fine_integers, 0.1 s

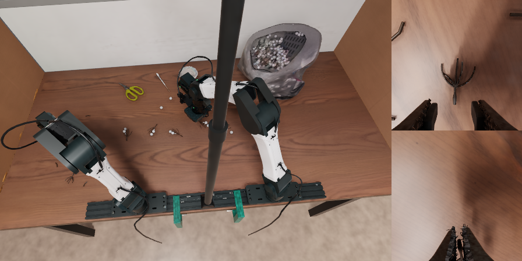R 351 8 49, 11 7 -99, 60 -80 1, 2. L 233 532 46, 12 31 -94, 92 -38 -1, 27. Camera -199 43 879, 51 -3 -86, -8 -100 -2
35138,782,4895,-29391,-9867,-2069,193,23253,53193,4630,-24285,-16161,-4061,2742

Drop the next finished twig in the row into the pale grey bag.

35761,-509,6199,-29459,-9344,-2401,0,23253,53194,4636,-24287,-16158,-4055,2744
